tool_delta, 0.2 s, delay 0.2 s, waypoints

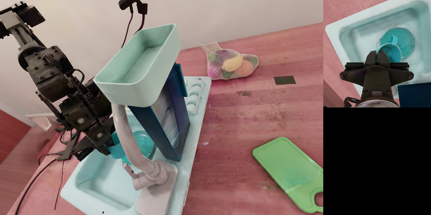R -196 234 138, -11 99 -9, 61 14 78, 7. Camera 378, -22 72 66, 96 29 0

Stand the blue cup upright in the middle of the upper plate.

R501513517473516518493
